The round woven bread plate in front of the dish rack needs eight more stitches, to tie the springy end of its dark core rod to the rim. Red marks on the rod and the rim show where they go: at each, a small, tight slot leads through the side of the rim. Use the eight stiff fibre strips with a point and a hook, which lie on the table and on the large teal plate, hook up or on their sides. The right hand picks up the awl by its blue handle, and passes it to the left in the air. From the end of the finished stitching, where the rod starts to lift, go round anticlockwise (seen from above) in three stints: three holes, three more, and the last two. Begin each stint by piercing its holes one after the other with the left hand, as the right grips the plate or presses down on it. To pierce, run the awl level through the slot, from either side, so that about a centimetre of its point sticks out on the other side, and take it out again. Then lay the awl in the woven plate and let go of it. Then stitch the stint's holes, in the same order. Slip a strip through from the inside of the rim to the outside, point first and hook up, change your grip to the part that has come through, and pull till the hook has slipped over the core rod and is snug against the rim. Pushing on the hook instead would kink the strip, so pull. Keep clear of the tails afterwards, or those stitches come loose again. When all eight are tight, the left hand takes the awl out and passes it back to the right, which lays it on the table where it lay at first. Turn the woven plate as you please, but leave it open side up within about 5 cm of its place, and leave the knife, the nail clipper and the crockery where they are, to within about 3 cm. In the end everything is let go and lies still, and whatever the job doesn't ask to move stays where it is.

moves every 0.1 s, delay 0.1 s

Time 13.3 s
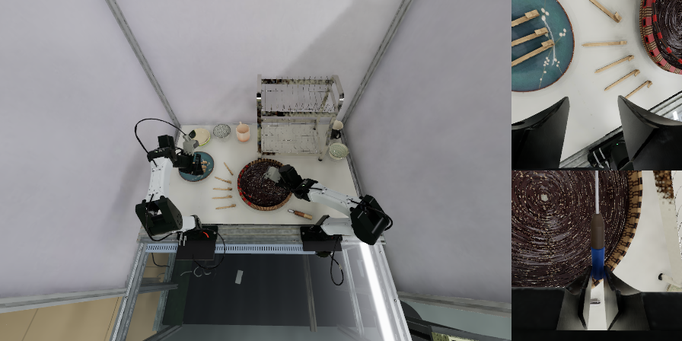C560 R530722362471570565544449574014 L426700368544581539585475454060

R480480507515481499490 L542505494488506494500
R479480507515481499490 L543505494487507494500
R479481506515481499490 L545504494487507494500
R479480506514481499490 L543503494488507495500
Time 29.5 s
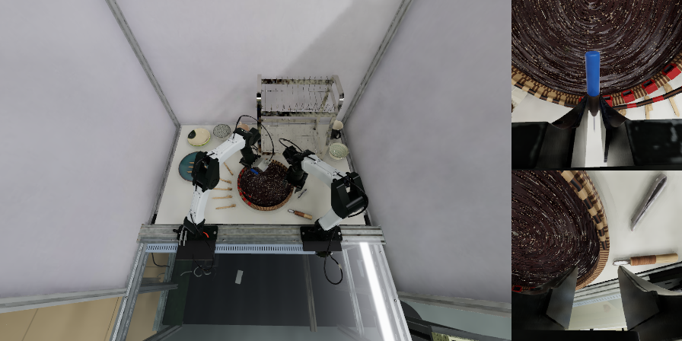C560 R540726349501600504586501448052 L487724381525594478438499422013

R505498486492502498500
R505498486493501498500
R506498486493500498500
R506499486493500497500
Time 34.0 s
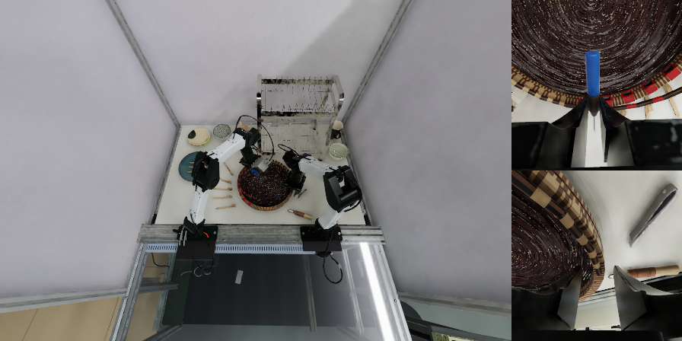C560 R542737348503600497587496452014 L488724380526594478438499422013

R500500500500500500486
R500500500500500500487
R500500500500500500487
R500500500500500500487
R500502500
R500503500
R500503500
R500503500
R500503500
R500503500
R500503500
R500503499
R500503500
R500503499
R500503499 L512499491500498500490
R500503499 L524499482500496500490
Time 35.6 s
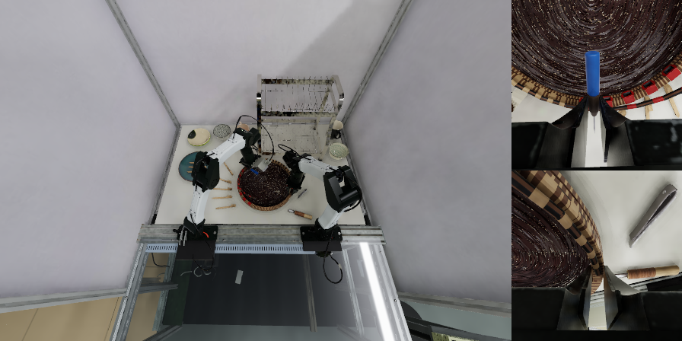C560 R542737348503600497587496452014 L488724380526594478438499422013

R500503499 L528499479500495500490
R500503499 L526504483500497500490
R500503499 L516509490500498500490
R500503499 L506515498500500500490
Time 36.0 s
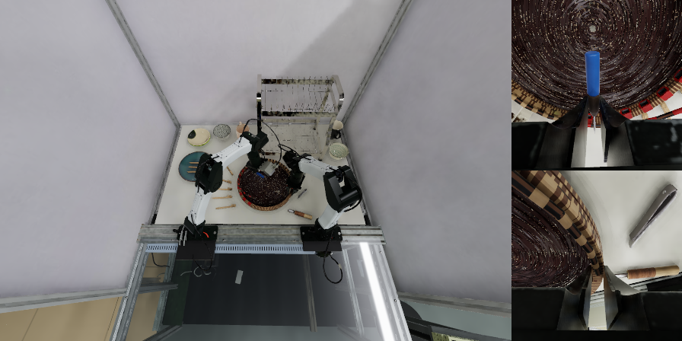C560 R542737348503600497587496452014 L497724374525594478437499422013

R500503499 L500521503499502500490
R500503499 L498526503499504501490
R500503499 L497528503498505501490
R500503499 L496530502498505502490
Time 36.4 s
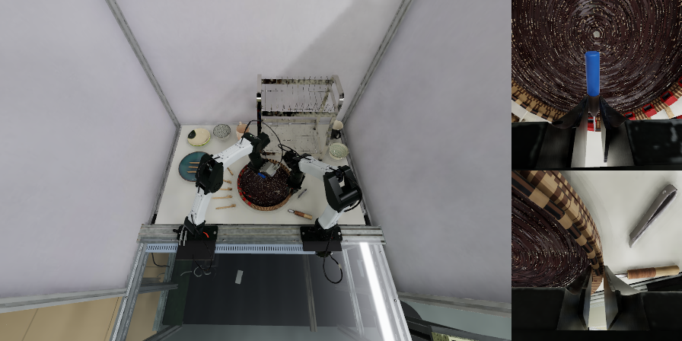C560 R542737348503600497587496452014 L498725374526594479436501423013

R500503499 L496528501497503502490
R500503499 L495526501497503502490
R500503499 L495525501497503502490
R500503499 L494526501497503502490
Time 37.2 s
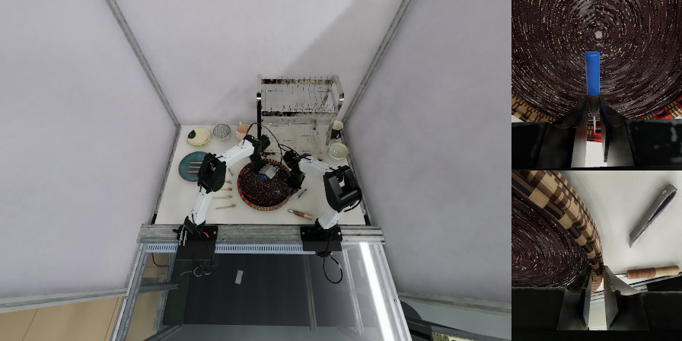C560 R542737348503600497587496452014 L498731376525594478431501428013

R500503499 L494518499497500502490
R500503499 L494518498497500502490
R500503499 L494518498497500502490
R500503499 L494516498497500502490
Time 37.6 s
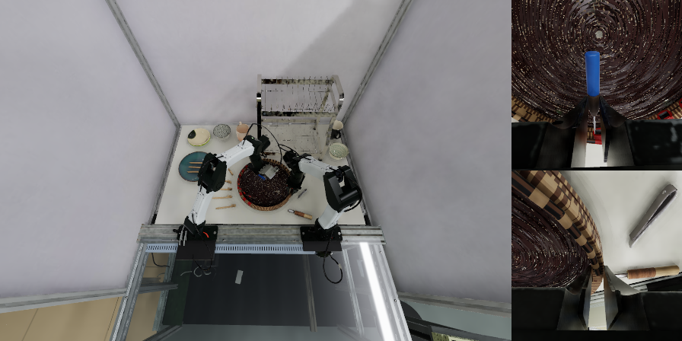C560 R542737348503600497587496452014 L498733376525594477431500428013

R500503499 L496511499
R500503499 L499504500
R500503499
R500503499 L501498500
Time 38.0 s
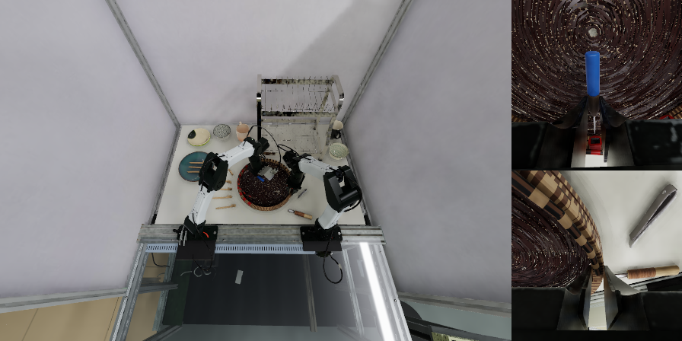C560 R542737348503600497587496452014 L496736376523594475431498428013

R500503499 L501498500
R500503499 L501498500
R500503499 L500498500
R500503499 L501498500
R500503499 L500498500
R500503499 L500498500
R500503499 L500498500
R500503499
R500503499
R500503499 L500498500
R500503499
R500503499
R500503499 L500498500
R500503499
R500503499
R500503499 L498498502
R500503499 L496497503501499501490
R500503499 L495497504
R500503499 L494497506
R500503499 L493498507
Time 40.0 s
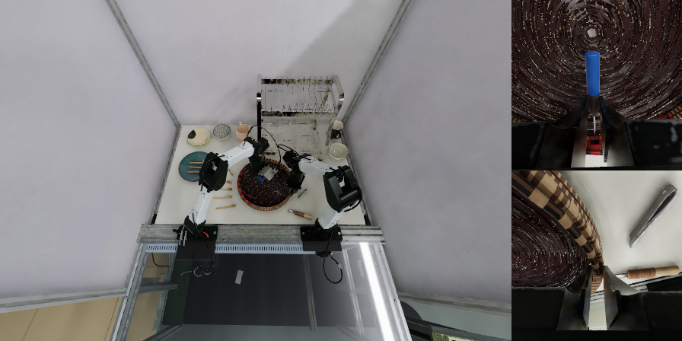C560 R542737348503600497587496452014 L496736376523594474431497428013

R500503499 L493498508
R500503499 L494498507
R500503499 L496498506
R500503499 L497498505
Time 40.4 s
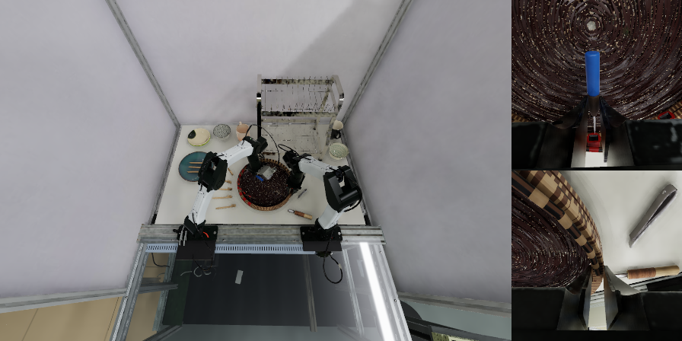C560 R542737348503600497587496452014 L495736377523594475431497427013

R500503499 L498498504
R500503499 L498498504
R500503499 L498498504
R500503499 L498498504
R500503499 L498499504
R500503499 L498499503
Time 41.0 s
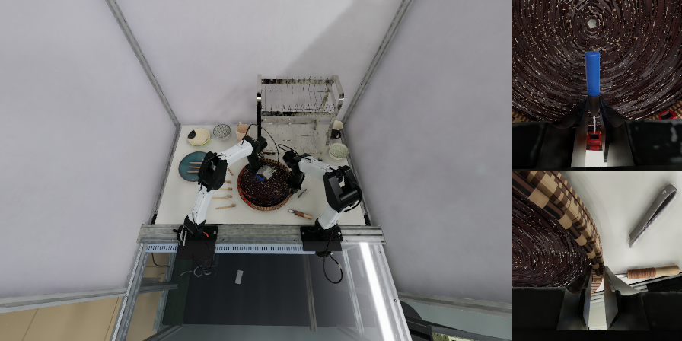C560 R542737348503600497587496452014 L495736377524594475431498427013

R500503499 L498500502
R500503499
R500503499
R500503499
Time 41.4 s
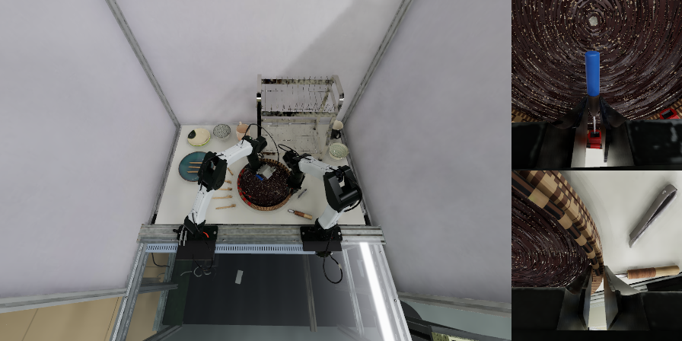C560 R542737348503600497587496452014 L494735378523594476431498427013

R500503499
R500503499
R500503499
R500503499
R500503499 L499500500501501500490
R500503499 L497501502
R500503499 L495501503
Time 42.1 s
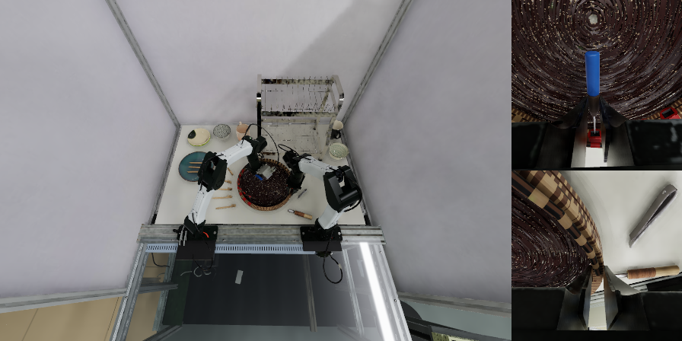C560 R542737348503600497587496452014 L494735378523594476431498427013

R500503499 L493501505
R500503499 L492501506
R500503499 L493501505
R500503499 L493501506
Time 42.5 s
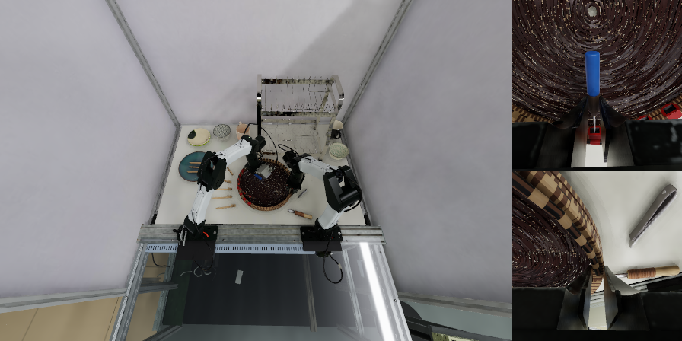C560 R542737348503600497587496452014 L492735379523594476431498428013

R500503499 L493501506
R500503499 L493501507
R500503499 L492501507
R500503499 L493501507500499501490
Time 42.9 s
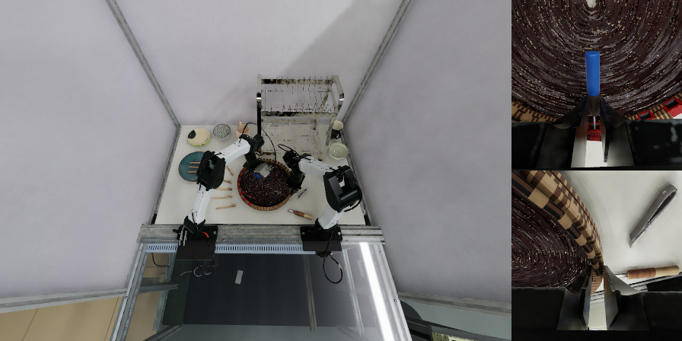C560 R542737348503600497588496452014 L491735381523594476431499428013

R500503499 L495501505
R500503499 L498501503
R500503499 L499503501
R500503499 L500503501
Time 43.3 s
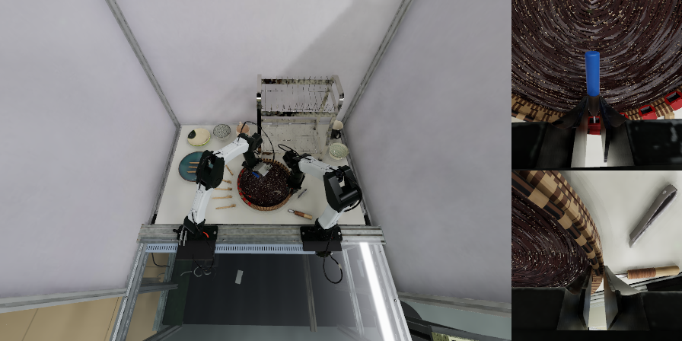C560 R542737348503600497588496452014 L489735382523595477431499427013

R500503499 L500503501
R500503499 L500503501
R500503499 L500503501
R500503499 L500503500
R500503499 L500503500
R500503499 L500503500
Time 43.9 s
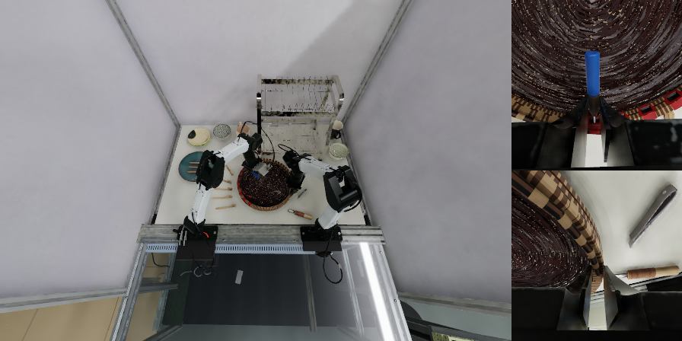C560 R542737348503600497588496452014 L489735382522595477431498427013

R500503499 L500503500
R500503499 L501503500
R500503499 L501502500
R500503499 L501502500
R500503499
R500503499
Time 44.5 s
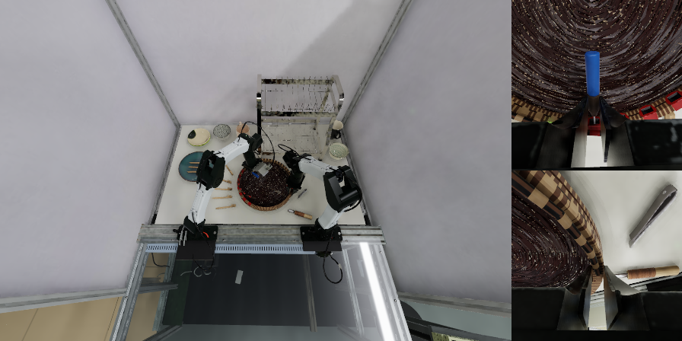C560 R542737348503600497588496452014 L489736382522595476431498427013

R500503499
R500503499
R500503499 L503500498
R500503499 L504501496500499500490
R500503499 L508501493
R500503499 L511501490
R500503499 L513501488
R500503499 L517501484500500499490
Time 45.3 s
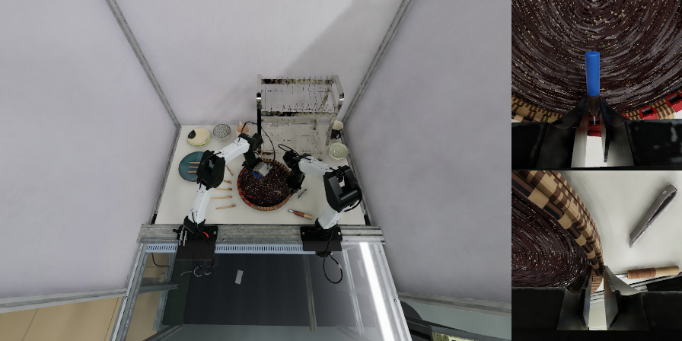C560 R542737348503600497588496452014 L490736382522595477433498426013

R500503499 L519501482
R500503499 L518500482499500498490
R500503499 L517498483
R500503499 L515497484
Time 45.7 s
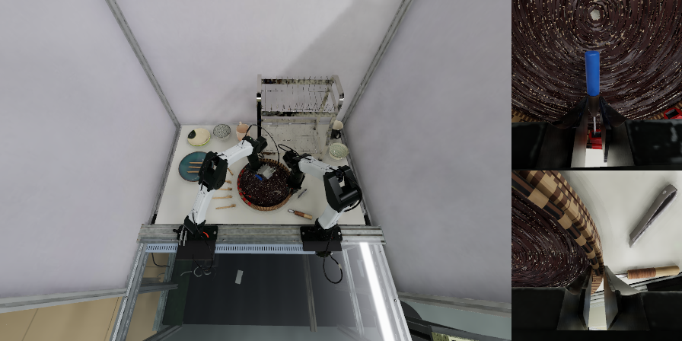C560 R542737348503600497588496452014 L494737378521595477432498427013

R500503499 L511496485
R500503499 L509496487
R500503499 L504494487498492497490
R500503499 L500492486497486496490
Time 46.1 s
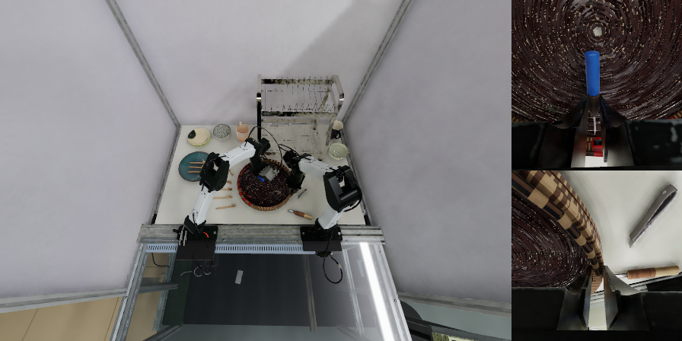C560 R542737348503600497588496452014 L497738376522595477433498426013

R500503500 L497490486497481495490
R500503500 L499482489499480493490
R500503499 L504477493501484492490
R500503499 L503479497501489492490
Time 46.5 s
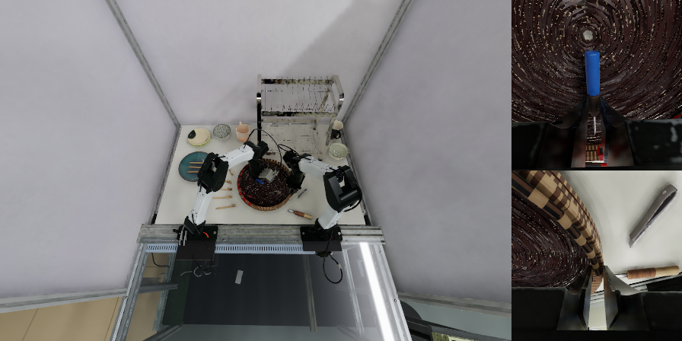C560 R542737348503600497588496452014 L494739373523595478443494418013

R500503499 L501483499501492493490
R500503499 L496487499500494495490
R500503499 L495488499500495496490
R500503499 L498486499500497495490
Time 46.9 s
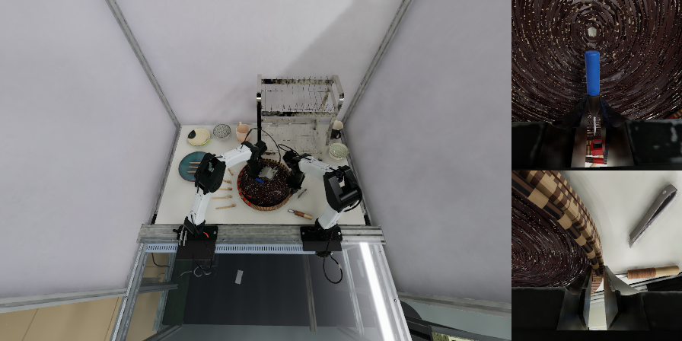C560 R542737348503600497588496452014 L493738373526594480450495414013

R500503499 L501485498501498495490
R500503499 L502485496501499495490
R500503499 L502485495501499495490
R500503499 L502485495500499495490
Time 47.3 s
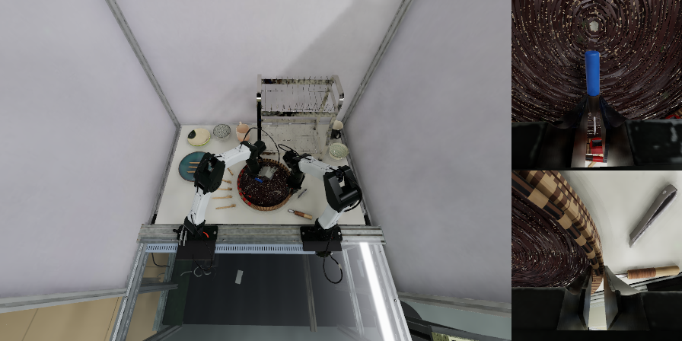C560 R542737348503600497588496452014 L493738373527594480451496413013

R500503499 L503486497500499495490
R500503499 L503491499500499497490
R500503499 L501498498
R500503499 L500503499
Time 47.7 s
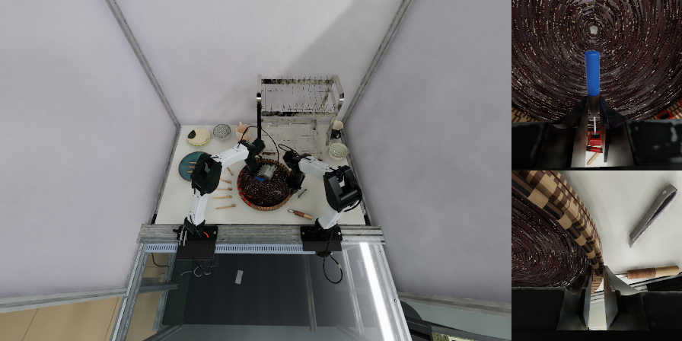C560 R542737348503600497588496452014 L493734373531593481451499413013

R500503499 L499503499
R500503499 L499503499
R500503499 L499503499
R500503499 L499503499
R500503500 L499503499
R500503499 L499503500
R500503499 L500502500
R500503499 L500502500
R500503500 L500502500
R500503500 L500502500
R500503499 L500502500
R500503499 L500502500
R500503499
R500503499
R500503499
R500503499
R500503499 L500502501499501499490
R500503499 L500503501499502497490
R500503499 L500502501499502497490
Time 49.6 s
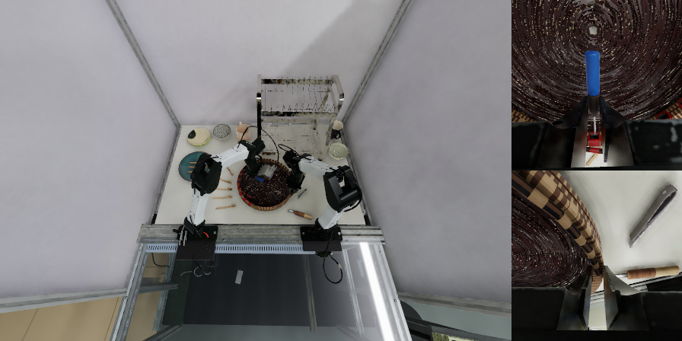C560 R542737348503600497587496452014 L493734372531593481452498412013

R500503499 L500501501499501497490
R500503500 L499501501
R500503499 L497502501500501499490
R500503499 L496502502
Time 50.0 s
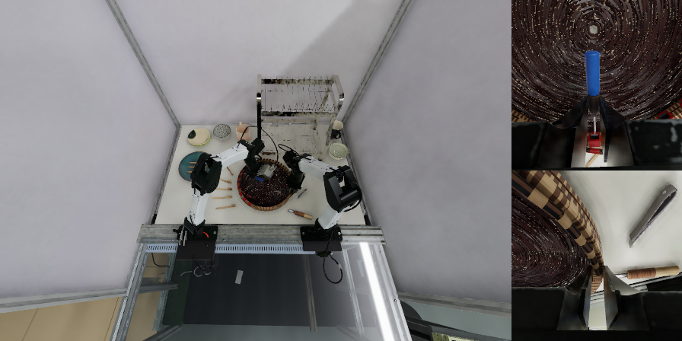C560 R542737348503600497587496452014 L493734373532593480452498412013

R500503499 L495502502
R500503499 L495502502500501500490
R500503500 L495503502
R500503499 L496503501
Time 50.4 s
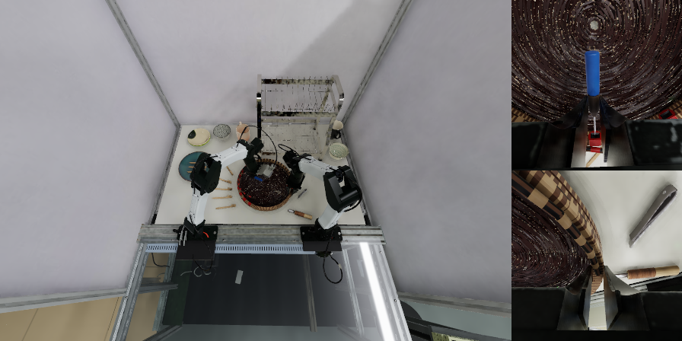C560 R542737348503600497587496452014 L492735374532593481452498412013

R500503499 L497502500
R500503499 L497502499
R500503500 L497502499
R500503499 L498502499
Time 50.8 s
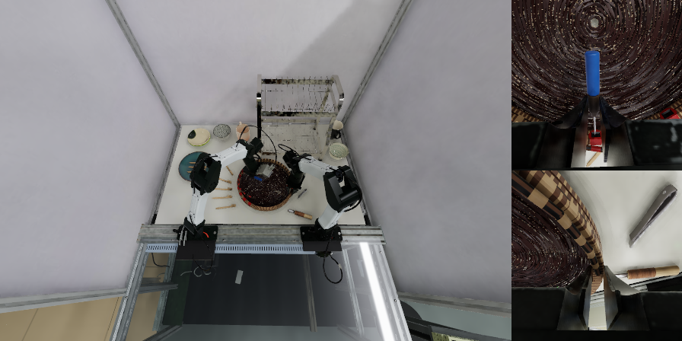C560 R542737348503600497587496452014 L491735374531593480451498413013

R500503499
R500503499
R500503499
R500503499
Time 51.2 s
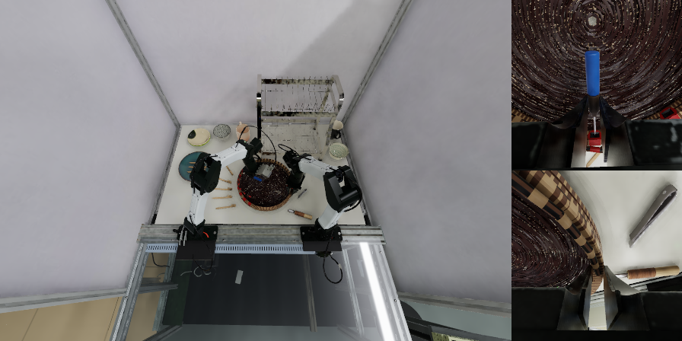C560 R542737348503600497587496452014 L491735374531593480451498413013

R500503499 L499500501
R500503500 L497500502
R500503500 L496501502500500501490
R500503499 L495501502
R500503499 L494502503501500502490
R500503499 L492502503
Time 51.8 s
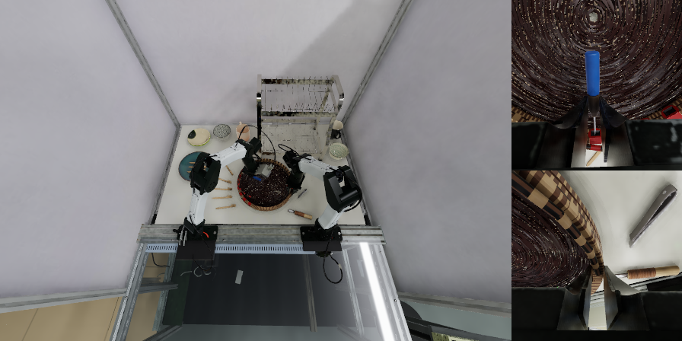C560 R542737348503600497587496452014 L490735375531593480451498413013

R500503499 L492502504
R500503499 L490502505502500503490
R500503499 L490501506502500504490
R500503500 L488501506502500504490
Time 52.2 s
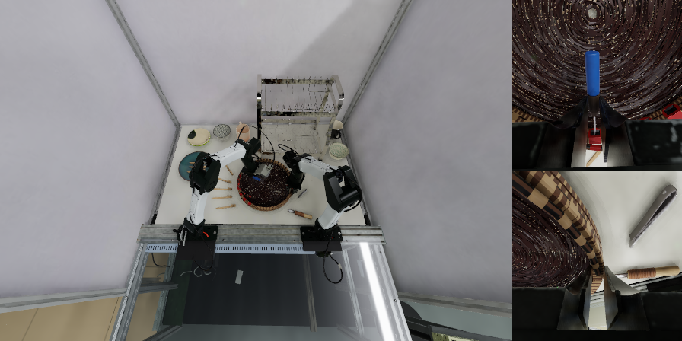C560 R542737348503600497588496452014 L489736375531593480451498413013

R500503500 L486501507503500504490
R500503499 L485501509503500505490
R500503499 L486501508503500505490
R500503499 L486501508503499505490
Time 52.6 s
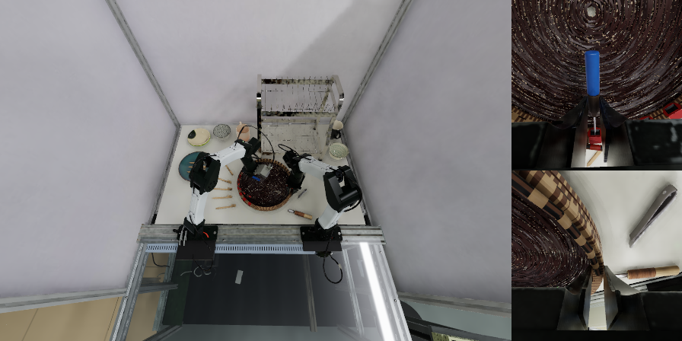C560 R542737348503600497587496452014 L489736375531593480450498413013

R500503499 L488501507503499505490
R500503499 L490501506503499505490
R500503499 L490501505503500505490
R500503499 L490501506503500505490
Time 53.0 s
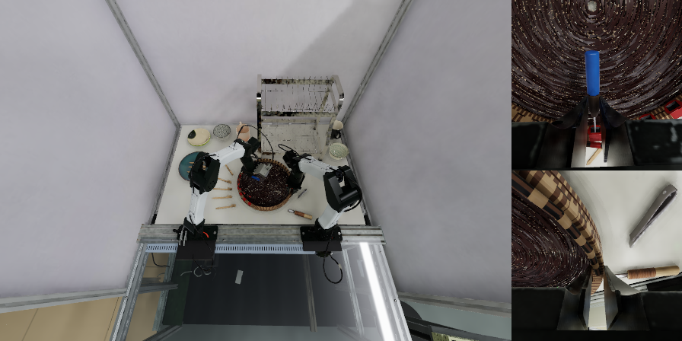C560 R542737348503600497587496452014 L488736376531593480450498413013

R500503499 L491500505502499504490
R500503500 L494500504501499503490
R500503500 L498499501
R500503500 L502499498
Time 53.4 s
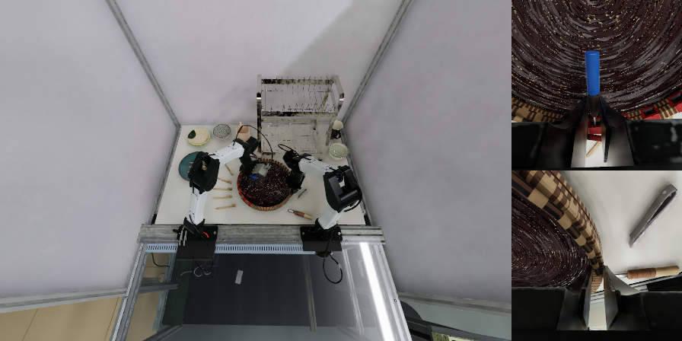C560 R542737348503600497587496452014 L485736378527595483451498413013

R500503499 L504499497
R500503499 L504499497
R500503499 L504499497
R500503499 L504499498
R500503499 L503499498
R500503499 L503499499
R501503500 L503498499
R501503500 L502498499
R500503499 L502498499
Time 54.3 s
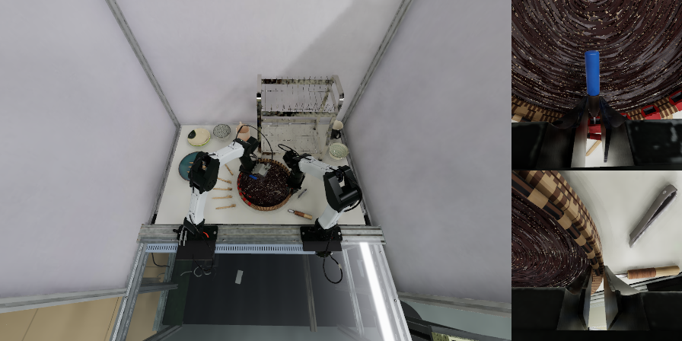C560 R542737348503600497587496452014 L485737378526595483451498413013

R500503499 L502499499
R500503499 L502499499
R500503499 L502499499
R500503499
R500503499
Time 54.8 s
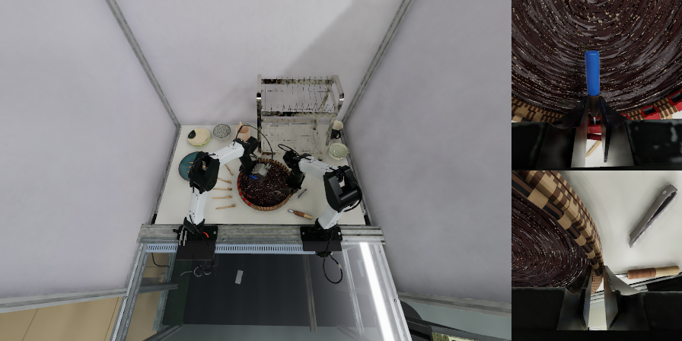C560 R542737348503600497587496452014 L485736378527595483451498413013

R500503499
R500503499
R500503499 L503500498
R500503500 L505501496500499498490
R501503500 L509500494
R500503499 L513500492499499497490
R500503499 L516499491499499496490
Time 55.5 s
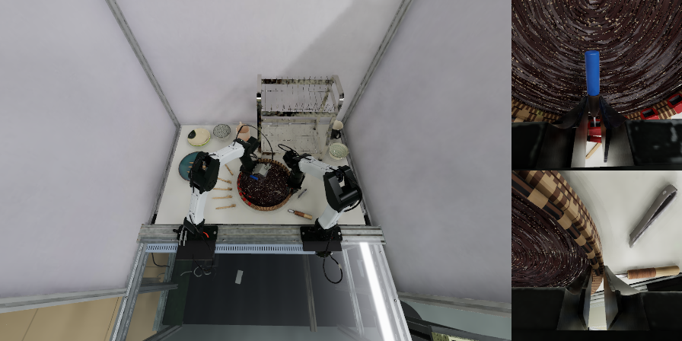C560 R542737348503600497588496452014 L486736377528594482451498413013

R500503499 L518499491499499495490
R500503499 L519498491499499495490
R500503499 L519498492499499495490
R500503499 L518498493500499496490
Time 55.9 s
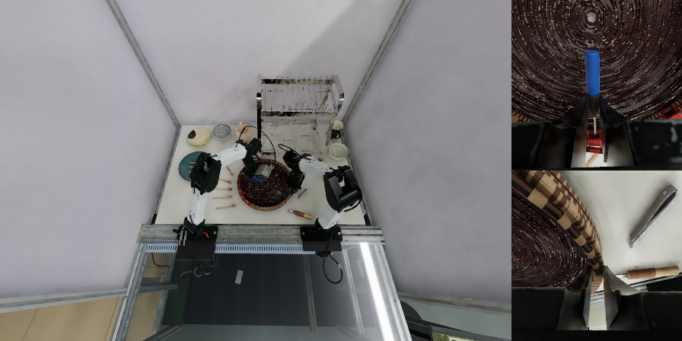C560 R542737348503600497588496452014 L491736373531593479451496413013

R501503499 L518499495501499497490
R501503499 L514499498502499498490
R501503499 L512499501502499498490
R500503499 L507498501502492497490
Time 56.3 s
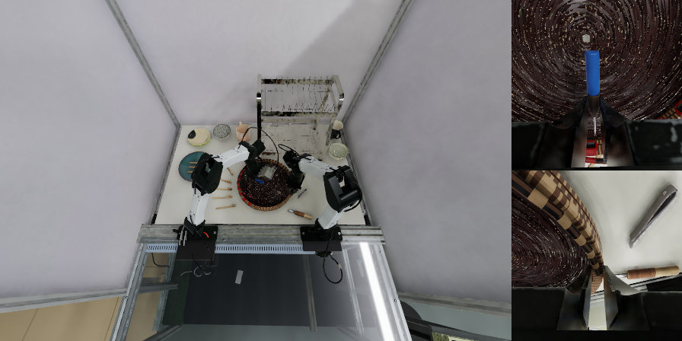C560 R542737348503600497588496452014 L494736370532592477451495413013

R500503499 L503497501502485497490
R500503499 L500496499503480497490
R500503499 L497493497503479497490
R500503499 L500487501505484496490
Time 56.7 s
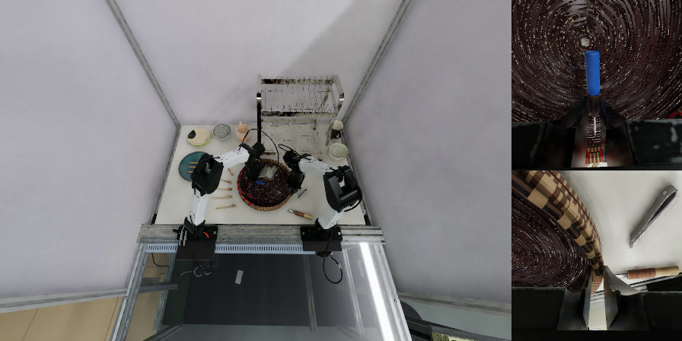C560 R542737348503600497588496452014 L493739367533592478463491407013

R500503499 L501485507507488496490
R500503499 L498488509507492497490
R500503499 L494492507506494498490
R500503499 L492493507506495499490
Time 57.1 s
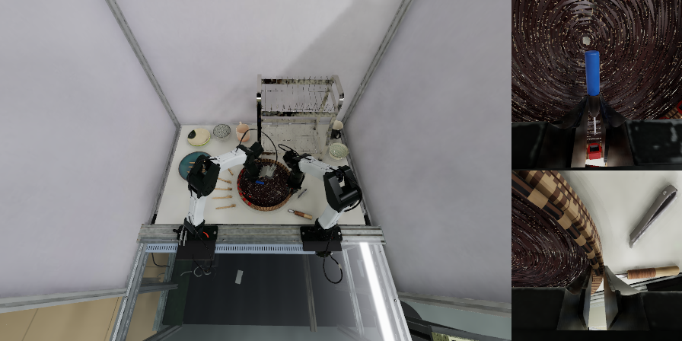C560 R542737348503600497588496452014 L493737367537591482471492405013

R501503499 L495492507506497499490
R501503499 L496491509507497498490
R500503499 L497491509507498498490
R500503499 L497491509507498498490
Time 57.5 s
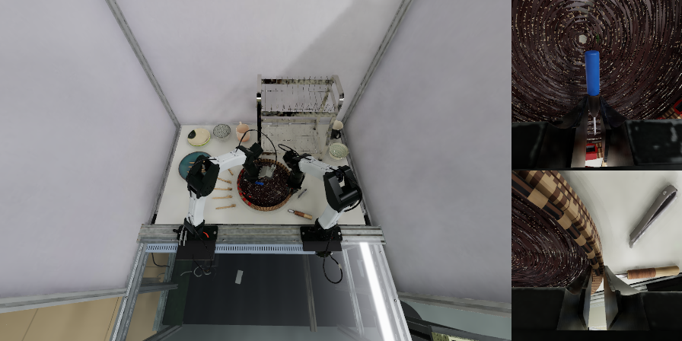C560 R542737348503600497588496452014 L493737366537591482472492404013

R500503499 L497491509507498499490
R501503499 L497491509507498499490
R500503499 L497492509506498499490
R500503499 L497495508504498500490
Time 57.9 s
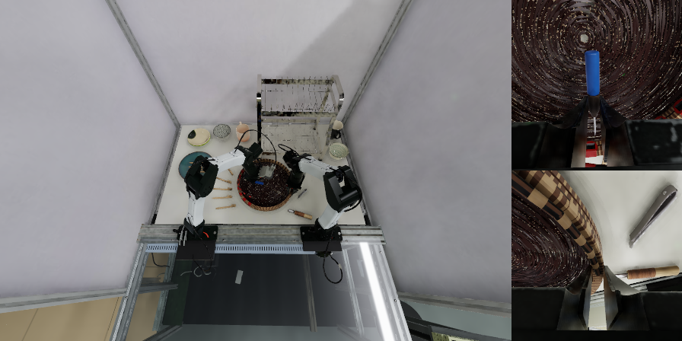C560 R542737348503600497588496452014 L493735367539591485473496404013

R500503499 L498500506
R500503499 L498503502
R500503499 L499504500
R500503499 L500503499
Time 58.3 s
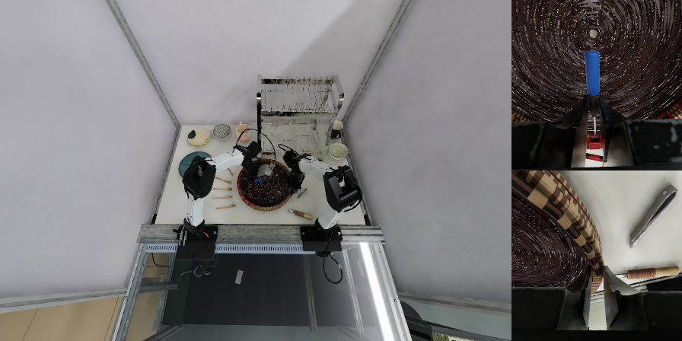C560 R542737348503600497588496452014 L492734369539591488474499403013

R501503499 L500503499
R501503499 L500503498
R500503499 L500503498
R500503499 L500503498
R500503499 L500503499
R500503499 L500503499
R500503499 L500503499
R500503499 L500503498
R501503499 L500503499
R501503499 L500503499
R500503499 L500502499
R500503499
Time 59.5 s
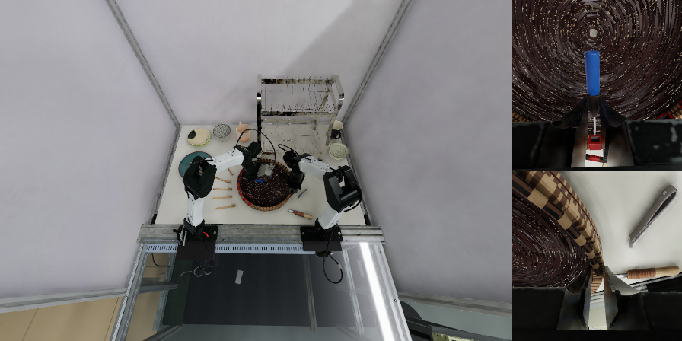C560 R542737348503600497588496452014 L492735369538592488474498403013

R500503499
R500503499
R500503499
R500503499 L498499500500501499490
R501503499 L496499502500502498490
R501503500 L494500502
R500503499 L493500502500502499490
R500503499 L494501500
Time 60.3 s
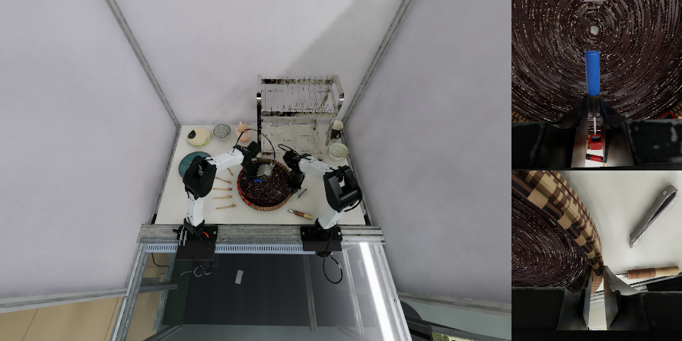C560 R542737348503600497588496452014 L491735370538592488474498403013

R500503499 L495501498500502500490
R500503499 L496501497
R500503499 L496501497
R500503499 L497500498
